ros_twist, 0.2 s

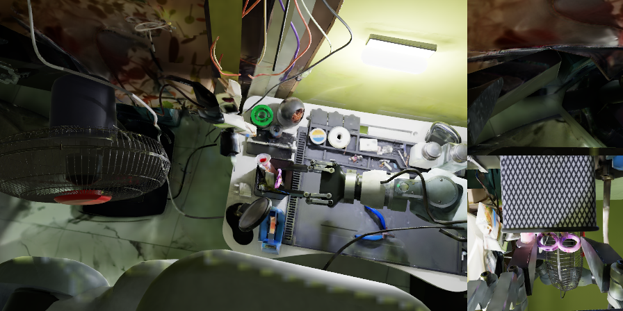R 287 -33 109, -4 96 -27, -100 -6 -3, 43. L 424 564 161, 50 -30 -82, -51 -86 0, 101. Camera 107 36 974, 23 5 -97, 21 -98 0

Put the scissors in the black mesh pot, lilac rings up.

right_twist: {linear: {x: -0.003, y: -0.001, z: -0.002}, angular: {x: -0.03, y: 0.00, z: 0.02}}
right_gripper: {position: 0.059}
left_twist: {linear: {x: 0.000, y: 0.000, z: 0.000}, angular: {x: 0.00, y: 0.00, z: 0.00}}
left_gripper: {position: 0.101}
